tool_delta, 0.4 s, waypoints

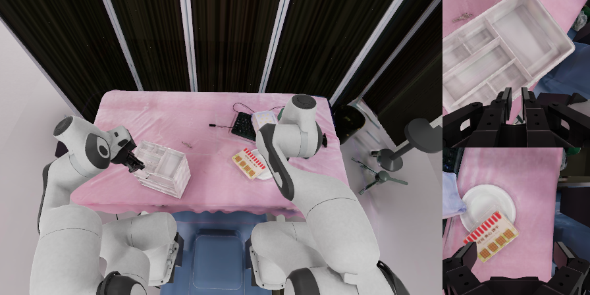R 251 850 434, 1 100 -1, -3 -1 -100, 85. L -300 857 384, 37 93 6, 53 -15 -83, 13. Camera 1159, 2 88 48, 100 -2 0

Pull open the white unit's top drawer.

L469509493499518471499
